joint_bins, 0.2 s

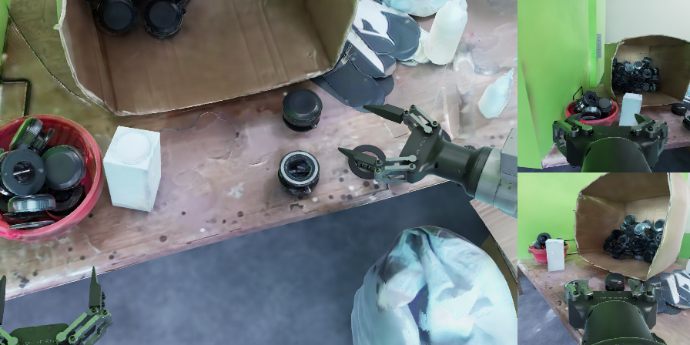R joints -54 58 25 75 24 4 -50, 569 -215 76, 66 72 -21, 73 -68 -1, 79. L joints 97 -82 -35 -128 -9 14 6, 425 215 154, 96 -12 -24, -12 -99 1, 103. Camera 99 39 953, 44 -11 -89, -23 -97 0

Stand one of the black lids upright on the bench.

156 130 117 90 127 143 103 193 128 128 128 128 128 128 128 255
